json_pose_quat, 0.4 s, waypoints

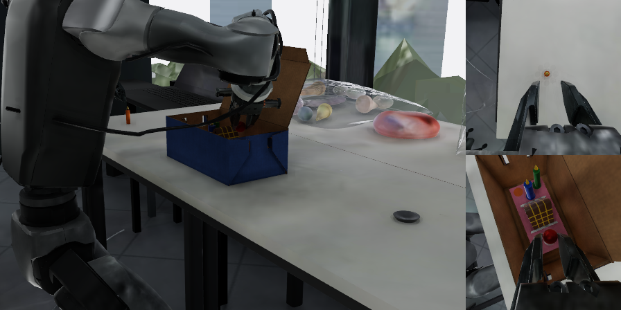R 277 -57 88, 21 58 -78, 94 -35 -1, 19. L 254 413 68, 54 0 -84, 0 -100 0, 28. Camera -313 -909 326, 54 80 -27, 83 -56 0
{"right": {"position": [0.277, -0.057, 0.088], "rotation": [0.191, -0.777, -0.538, -0.267], "gripper": 0.019}, "left": {"position": [0.254, 0.413, 0.068], "rotation": [0.001, -0.959, 0.000, -0.282], "gripper": 0.028}}

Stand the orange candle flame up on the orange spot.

{"right": {"position": [0.280, -0.059, 0.074], "rotation": [0.191, -0.774, -0.541, -0.269], "gripper": 0.005}, "left": {"position": [0.256, 0.417, 0.058], "rotation": [-0.013, -0.959, 0.054, -0.277], "gripper": 0.029}}
